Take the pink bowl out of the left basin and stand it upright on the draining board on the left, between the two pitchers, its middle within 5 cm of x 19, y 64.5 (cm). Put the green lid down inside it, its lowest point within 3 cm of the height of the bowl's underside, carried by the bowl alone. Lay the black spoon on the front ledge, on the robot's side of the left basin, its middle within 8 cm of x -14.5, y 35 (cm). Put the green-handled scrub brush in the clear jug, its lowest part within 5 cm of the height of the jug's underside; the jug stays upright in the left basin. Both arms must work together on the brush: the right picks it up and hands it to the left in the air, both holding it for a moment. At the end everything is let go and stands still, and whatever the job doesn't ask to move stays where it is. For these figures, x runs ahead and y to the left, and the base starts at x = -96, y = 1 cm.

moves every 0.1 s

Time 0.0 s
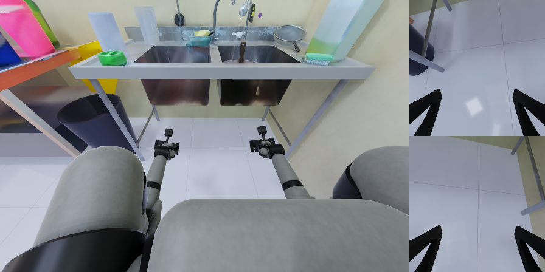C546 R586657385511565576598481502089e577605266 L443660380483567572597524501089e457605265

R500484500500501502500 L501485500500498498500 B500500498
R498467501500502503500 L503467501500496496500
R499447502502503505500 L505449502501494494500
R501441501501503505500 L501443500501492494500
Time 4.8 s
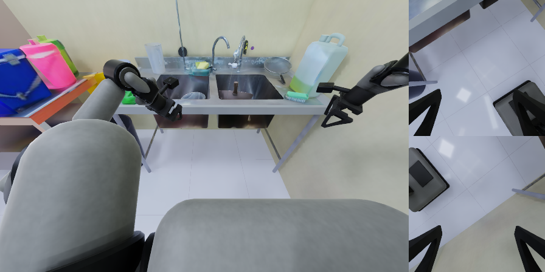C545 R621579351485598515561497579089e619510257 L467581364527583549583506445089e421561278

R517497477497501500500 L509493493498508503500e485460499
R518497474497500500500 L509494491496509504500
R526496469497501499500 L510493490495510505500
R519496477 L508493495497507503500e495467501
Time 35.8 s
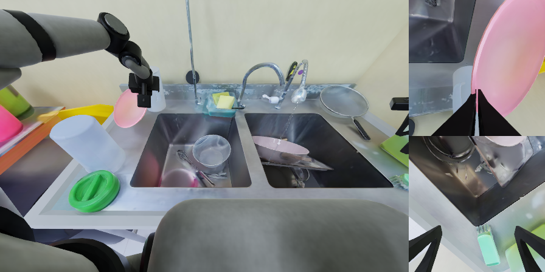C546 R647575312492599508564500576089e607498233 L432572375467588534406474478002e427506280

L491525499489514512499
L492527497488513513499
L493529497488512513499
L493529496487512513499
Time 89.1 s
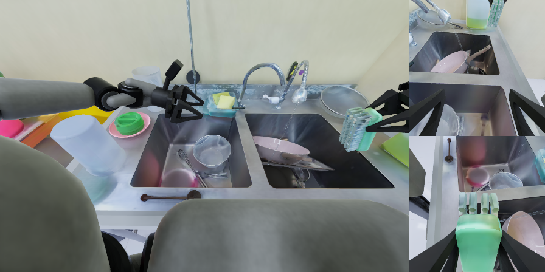C546 R590551308422562512514499599041e601493221 L495556331596527493496490401079e413509258

R458491507500497514490 L502499495501495490500
R469492507501498510490 L500499498501495493500
R471494506500498510490 L501498498500495493500
R466494508499498512490 L502496497501495492500
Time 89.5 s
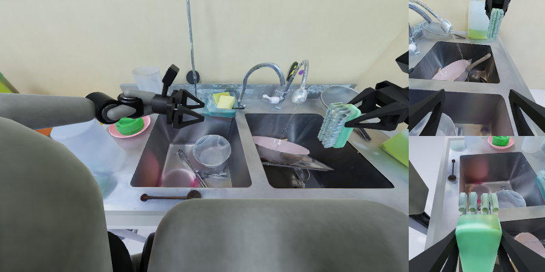C546 R578549311414551509511500599041e602495223 L496556329599517497499491400079e412510256

R458494509499497514490 L501499496501495491500
R468496506499498511490 L500499499500496493500
R471497505499498510490 L500498499500496493500
R467496507499499512490 L501496498501496493500
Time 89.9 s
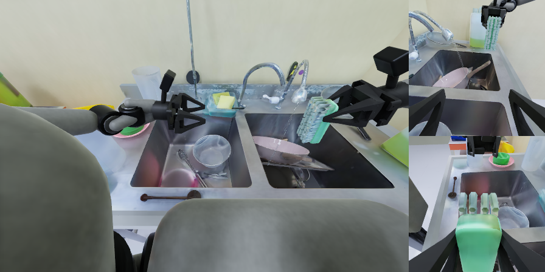C546 R566548314408538508509501600041e604497227 L496556327600507500501492400079e411512256

R458496508498497514490 L501498497500495492500
R468498505498497511490 L500498499500496494500e496507498
R471497506498498511490 L500498500500496495500
R467497507498499512490 L499499500500496495500
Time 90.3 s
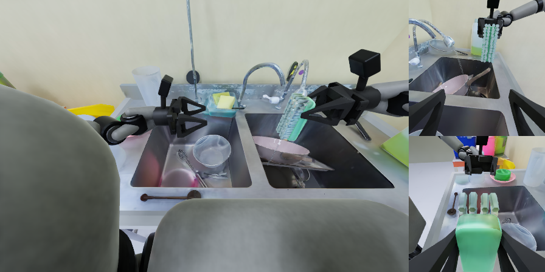C546 R554548318403525505506504600041e607501232 L497556325600499503503492400079e410515255

R459497507498497514490 L500499499501496494500
R468497504498497511490 L500500499500497496500
R470496505498498511490 L500499501500497498500
R466495507498498512490 L500497503
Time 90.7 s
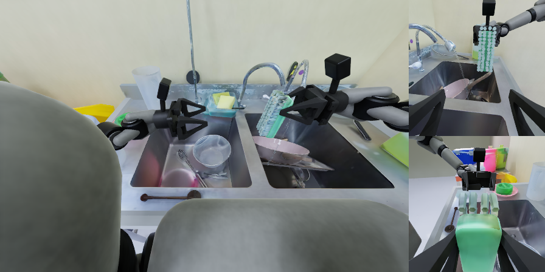C546 R542547321401512502503506600041e610506239 L497556324600494505505492400079e410516255

R459495506498497514490 L499498502
R469496503499497511490 L499499502
R471496504499497511490 L499499502
R470496506498498512490 L499498503
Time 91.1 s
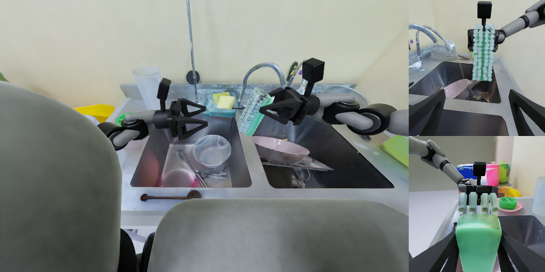C546 R529547323400497499499507600041e612513248 L497556324600494505505492400079e410516255

R468496506498498512490 L499498503
R474496505498498509490 L499498503
R484496503499498506490 L499498503
R488496503499499505490 L499498503
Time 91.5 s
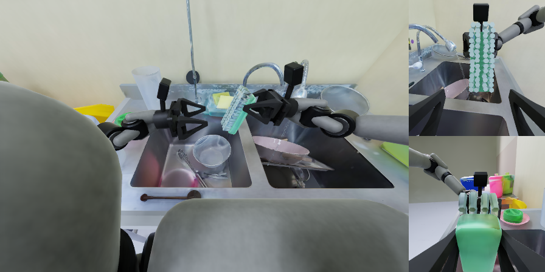C546 R520547325401487496495508600042e613520256 L497556324600494506506492400079e410516255

R489496504499500505490 L499498502
R488496503499500505490
R490496502500499504490
R492497503500499504490
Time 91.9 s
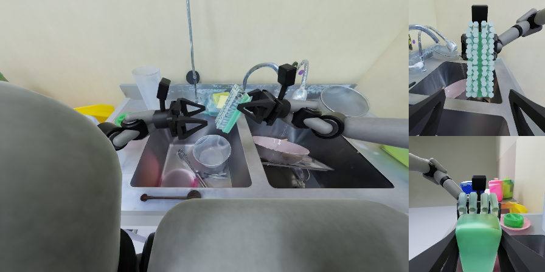C546 R516546326402482496494508600042e613524259 L497556325600494507506492401079e410516255

R492497503500500504490
R492497502499500503490
R492497501499499503490
R495497500
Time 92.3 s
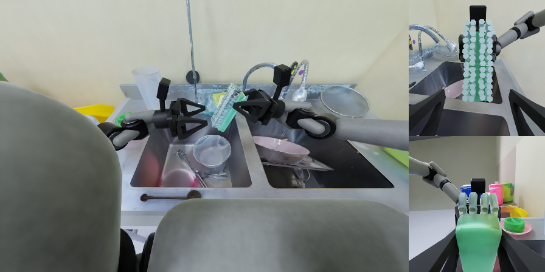C546 R514546326402479495494508599042e612526262 L497556325600494507506492401079e410516255

R497498500
R499498500
R500498500
R500498500
R499498500
R500498500
R499498500
R500498500
R500498500
R500498500
R500498500
R500498500
R500498500 L510499500
R500498500 L519498501
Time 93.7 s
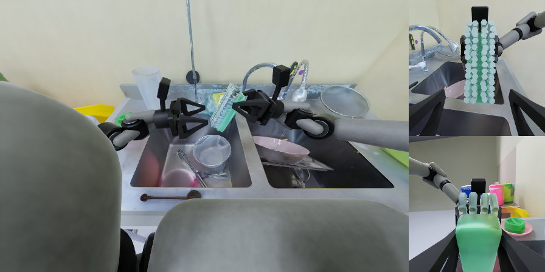C546 R514546327402478496494508599042e612527262 L498556326599494509509492401079e410516256

R500498500 L525498500
L526498499
L519499499
L516499499
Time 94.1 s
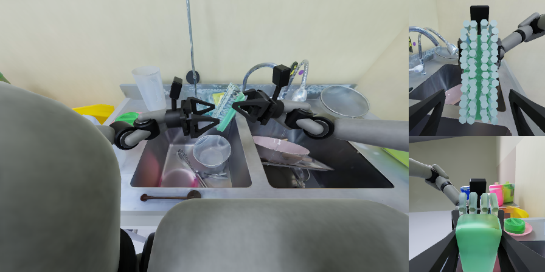C546 R514546327403478496494509599041e612527262 L505555326599493509508492401079e411518259

L514499500
L514499499
L512498499
L510499499
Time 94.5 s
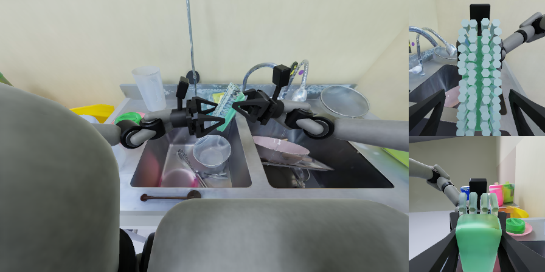C546 R514546327403478496494509599041e612527262 L509555326599493509508492401079e411519262

L510499499
L511499499
L511499498
L508499498
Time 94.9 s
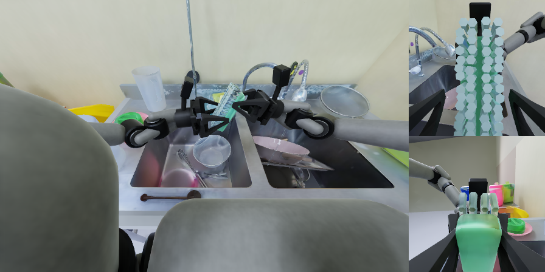C546 R514546327403478496494509599041e612527262 L512555326599493509508492401079e412519263

L505499498500502501460
L504499499500502501460
L503500499500502501460
L503500499500501501460
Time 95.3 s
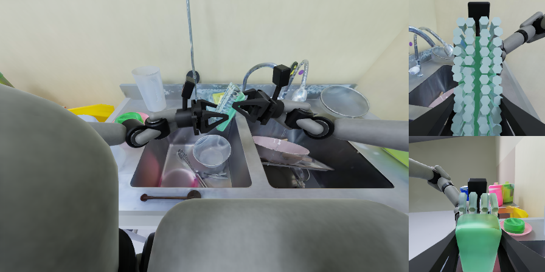C546 R514546327403478496494509599041e612527262 L512555326599493508508491401041e412519263

L503500498500501501460
L502500499500501501460
L502499499500501501460
L502499499
L502499499
L502499499
L502499499
L502499499
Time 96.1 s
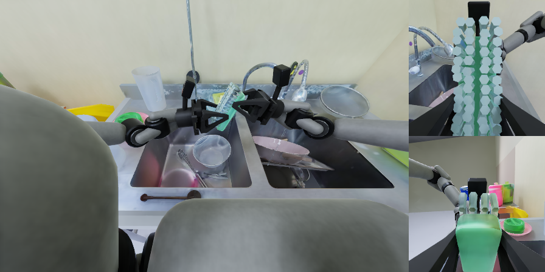C546 R514546327403478496494509599041e612527262 L512555326599493508508492401041e412519263

L502500499
L502500499
L502499499
L502499499
L502500499
L502500499
L502499499
L502500499
R499499500500500500531 L502500499
R499499500500500500531 L502499499
R500499500500500500529 L502499499
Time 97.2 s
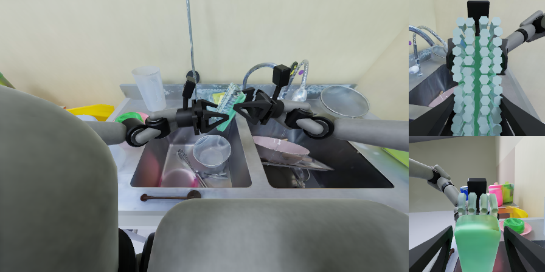C546 R514546327403478496494509599066e612527262 L512556326599494508507491401041e412519264

R500499500500500500509
hold
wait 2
R513503501
R526505501
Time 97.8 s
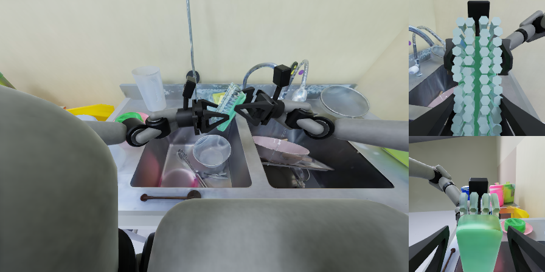C546 R515546327403478495493508599071e613526261 L513555326600494508507491401041e412519263

R537506501 L492500500
R541507502 L484501500501500501490
R538506501 L480502501
R536501496 L477507508502498506490
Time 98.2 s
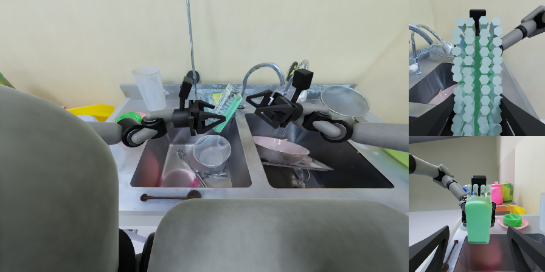C546 R529548326403478495493508599071e614522256 L509556326600496507507492401041e411518262

R536495489 L476510513504497510490
R534492487 L477510515504497512490
R531492487 L476511519506496515490
R528490485 L473514523507495518490
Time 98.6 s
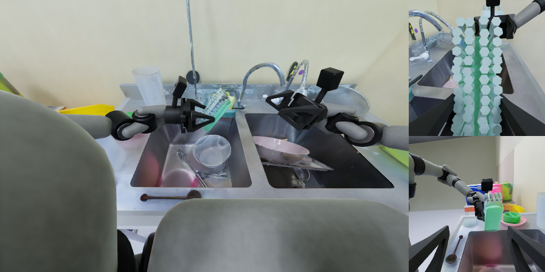C546 R542546322403478496494509599071e614516249 L502561331599512510510500401041e411515260

R518493490 L470516526508494519490
R507497496 L470515528508493519490
R500497499 L471515528508493519490
R499497499 L471514528508494519490
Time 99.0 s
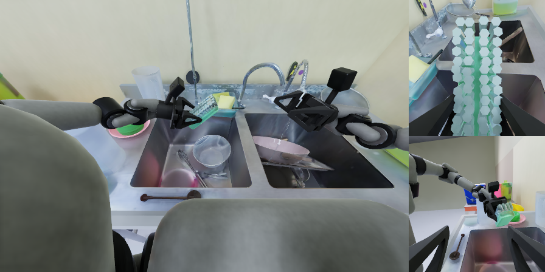C546 R546546320402479497495509599071e613513246 L491569341591537520516514402041e412512259

R499497499 L471514528508494519490
R499497499 L474513527508494519490
R499497499 L477516527507493518490
R499497498 L479518528506493517490
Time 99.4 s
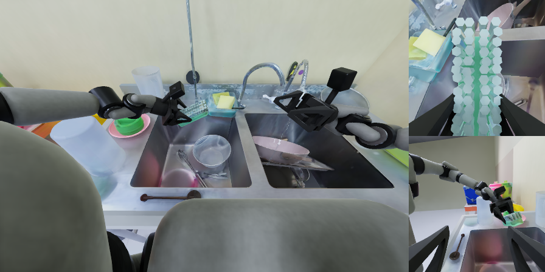C546 R546546320402479497495509599071e613513246 L481576350576556531518527406041e413511261

R500497499 L486513519504495511490
L494517516501494508490e500507510
L497525518499491509490e501511515
L500531517498490508490
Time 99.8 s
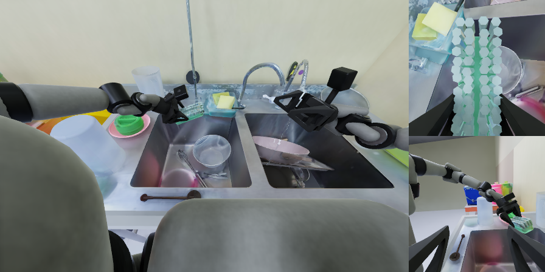C546 R545545320402478497495509599071e613513246 L478583359564566540524533409041e414513266

L509533511496491505490
L512534511495490503490
L513536511494489502490
L509527507495492501490
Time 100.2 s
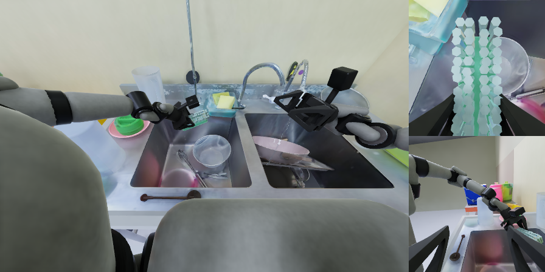C546 R546545320403478496494509599071e613513246 L483595363555571544533529410041e417519275

L511525505495492499490
L513529507494489498490
L518535506492488498490
L515525504494493498490
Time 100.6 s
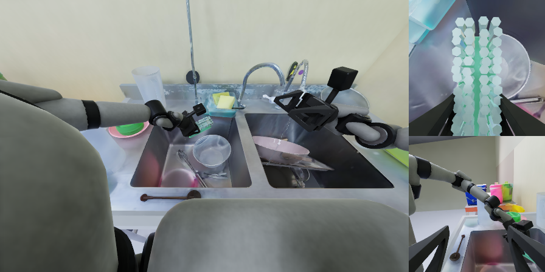C546 R546545320403478496494509599071e613513246 L489607364550574544544521413041e421527282

L514521506495493498490
L513527507494489498490
L517532508493488497490
L517526501494493497490e510527512
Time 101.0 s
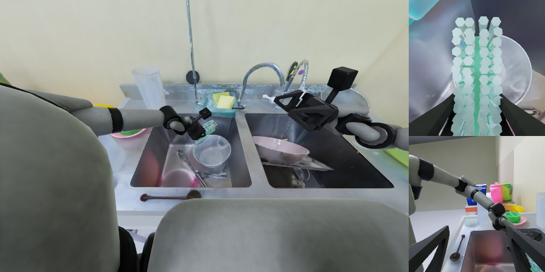C546 R546545320403478496494509599071e613513246 L495617367547576544555513418041e426535288

L514525504494492498490e511527511
L513527506494490498490
L515528505494490498490
L516525500494493498490
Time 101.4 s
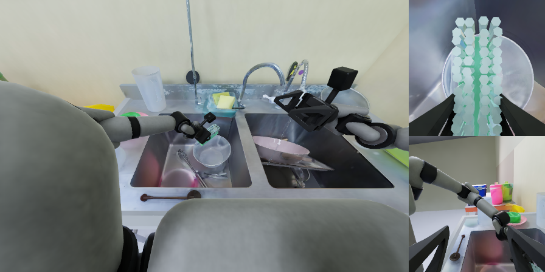C546 R546545320403478496494509599071e613513246 L500626369544579544564507424041e430544292

L508514501496495499490
L503511503497495499490
L503512503497495499490
L504512503497495499490
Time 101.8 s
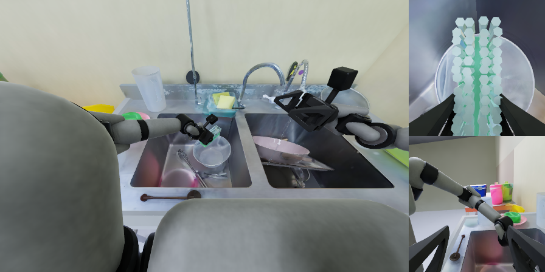C546 R546545320403478496494509599071e613513246 L503630370542580544568504427041e434549294

L505512499497496499490
L503509501498497499490
L502508502498497500490
L501509502498497500490
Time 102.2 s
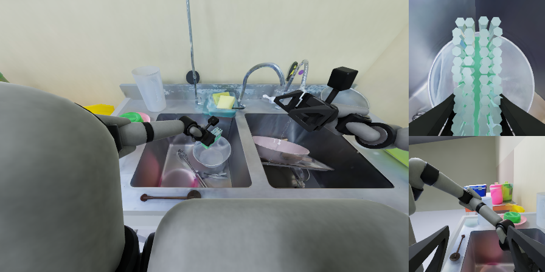C546 R546545320403478496494509599071e613513246 L505633370541580543570502429041e436551295

L502508501498496499490
L501507501498497499490
L499505501
L498503500
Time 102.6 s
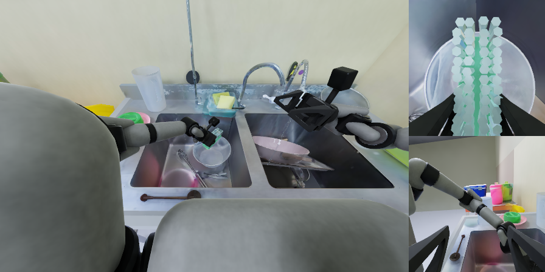C546 R546545320403478496494509599071e613513246 L506635371541581543572501430041e438553296

L498502500
L498502499
L498502500
L498502500
L498502499
L498502500
L498502500
L498502500
L498502499
L498502500
L498501500
L498501500
Le498504498
hold
L499501498
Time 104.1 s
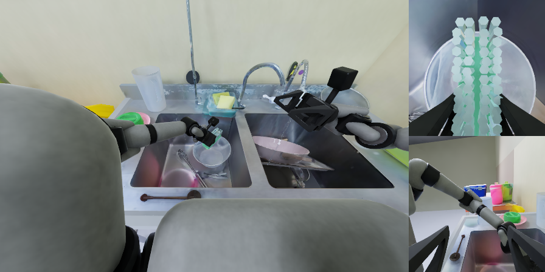C546 R546545320403478496494509599071e613513246 L506635371541581543573499431041e438554296

L499501498
L499501498
L498501499
L498501499
L498513499499499501490
L497525500
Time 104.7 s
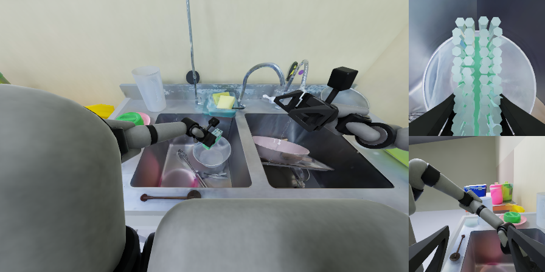C546 R546545320403478496494509599071e613513246 L505638371540581543573500432041e439556296

L498536499498499501490
L499538499497499501490
L504524499
L506523500
